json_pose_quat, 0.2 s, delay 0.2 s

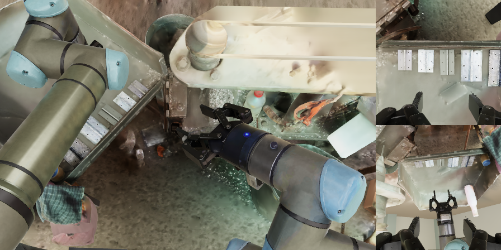R 322 5 376, 53 69 -50, -75 66 11, 66. L 524 299 167, -1 0 -100, -79 61 1, 70. Camera 80 -1 990, 36 2 -93, 3 -100 -1
{"right": {"position": [0.322, 0.005, 0.376], "rotation": [0.432, -0.331, 0.801, 0.250], "gripper": 0.066}, "left": {"position": [0.524, 0.299, 0.167], "rotation": [0.005, 0.440, -0.898, -0.002], "gripper": 0.070}}

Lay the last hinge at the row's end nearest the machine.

{"left": {"position": [0.502, 0.341, 0.208], "rotation": [0.004, 0.441, -0.898, 0.000]}}
